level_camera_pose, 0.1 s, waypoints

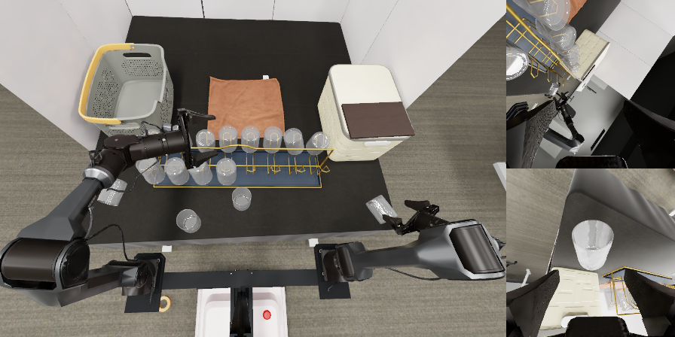R 531 749 177, -30 77 56, -88 0 -47, 97. L -91 537 330, 89 26 37, -1 -81 59, 97. Camera 850, 4 92 40, 100 -4 0
R633687294470577556412500453097 L477634332589526537499419559097

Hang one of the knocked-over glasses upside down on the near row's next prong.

R633687294470577556412500453098 L478635332590526536499420559098
